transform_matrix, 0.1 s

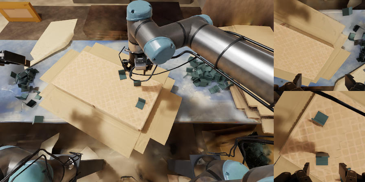R 447 -10 244, 0 1 -100, -8 100 1, 62. L 368 431 409, 45 0 -89, 3 100 1, 88. Camera 69 -3 758, 47 0 -88, 0 -100 1
right matrix: -0.997 -0.081 0.003 0.447 -0.081 0.997 0.006 -0.010 -0.004 0.005 -1.000 0.244; gripper: 0.062
left matrix: -0.894 0.027 0.448 0.368 0.028 1.000 -0.004 0.431 -0.448 0.009 -0.894 0.409; gripper: 0.088

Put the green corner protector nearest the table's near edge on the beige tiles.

right matrix: -0.997 -0.081 0.004 0.447 -0.081 0.997 0.006 -0.010 -0.004 0.005 -1.000 0.252
